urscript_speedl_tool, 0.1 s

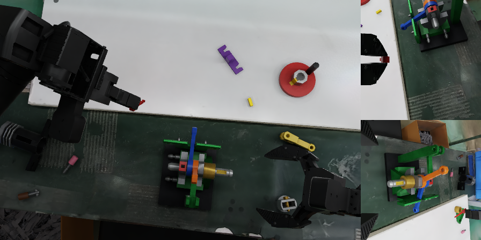R 166 780 11, -69 71 13, 20 0 98, 108. L -106 751 181, 37 93 -1, -87 35 35, 11. Camera 893, 0 98 19, 100 0 0

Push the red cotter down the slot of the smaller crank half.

speedl(in_tool([-0.001, -0.002, 0.003, 0.00, 0.00, 0.00]), a=5) # right
rq_move(0) # right
speedl(in_tool([-0.008, -0.102, 0.039, -0.06, 0.62, 0.36]), a=5) # left
rq_move(255) # left
